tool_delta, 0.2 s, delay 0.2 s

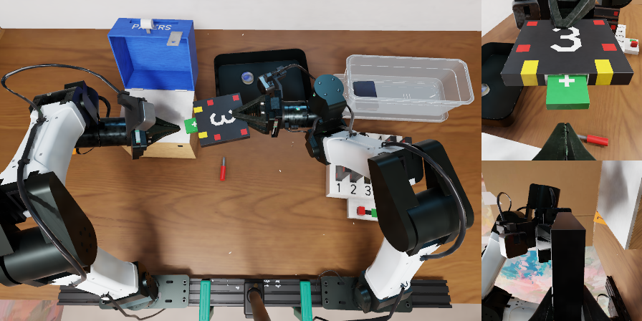R -7 585 300, -100 1 -2, 1 100 0, 14. L -142 590 269, 92 34 19, 20 0 -98, 0. Camera 786, 0 95 32, 100 0 0

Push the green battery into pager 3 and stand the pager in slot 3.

R500500500500500500486 L505500500501503500500
